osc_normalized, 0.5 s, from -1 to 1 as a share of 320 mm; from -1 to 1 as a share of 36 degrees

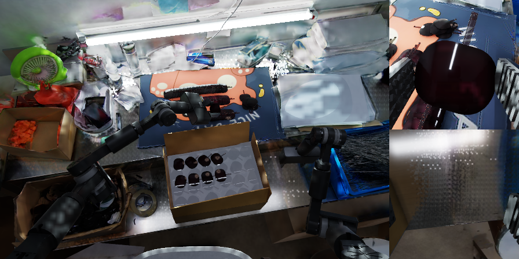R 476 -436 173, 0 0 -100, -1 -100 0, 80. L 697 -100 290, 30 -77 -57, -93 -36 -1, 57. Camera 53 -19 1314, 47 0 -88, -2 -100 -2

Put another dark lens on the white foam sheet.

[0.000, 0.000, 0.000, 0.000, 0.000, 0.000, -1.00, -0.273, -0.211, 0.248, -0.282, -0.091, -0.197, -0.27]
